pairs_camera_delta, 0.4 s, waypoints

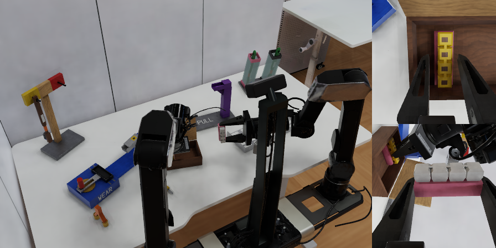R 118 24 1157, -99 15 -2, -10 -74 -66, 64. L -51 95 1247, -9 34 94, 98 -13 15, 32. Camera 922, -1 -76 -65

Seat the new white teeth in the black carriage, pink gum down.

R: position x=-7 y=-7 z=+7 rotation rx=-11.7 ry=+3.1 rz=+0.1 grip=-11 | L: position x=+6 y=-42 z=-39 rotation rx=+1.8 ry=-0.4 rz=-0.4 grip=+13
